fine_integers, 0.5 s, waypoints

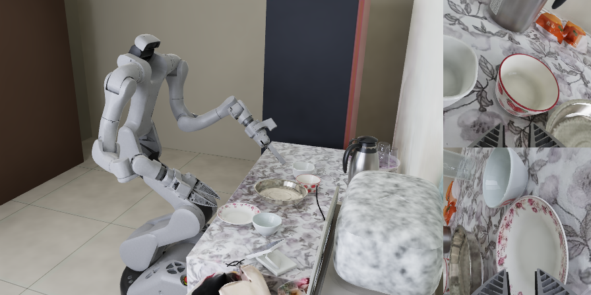R 316 -299 96, 69 48 -54, -35 -44 -83, 24. L 469 157 119, 74 -14 -66, 22 -87 43, 22. Base. Camera 914 -1663 865, -36 87 -34, 92 39 0
31641,-29907,9583,-20395,8716,-6445,2379,46902,15729,11933,25408,5438,10857,2235,0,0,0

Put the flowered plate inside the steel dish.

27887,-33470,7824,-19560,9523,-5293,2426,46915,15664,11990,25380,5411,10852,2360,-19,-9,-2
